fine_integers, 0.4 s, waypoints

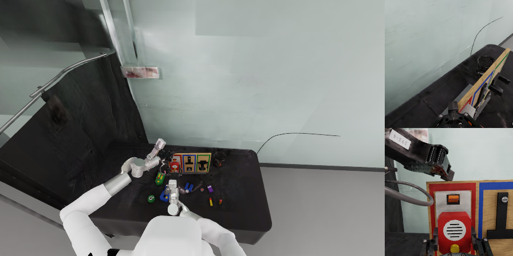R 536 84 168, 98 9 20, 9 -100 0, 50. L 581 97 266, 71 -58 -40, -64 -77 -2, 0. Camera -41 -64 1186, 67 5 -74, 8 -100 1
53633,8374,16807,-19471,-852,-23742,4996,58121,9671,26575,22141,-8204,14690,0

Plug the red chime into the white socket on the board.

53779,8370,16874,-19477,-903,-23761,6496,58023,9769,26264,22239,-8202,14574,0
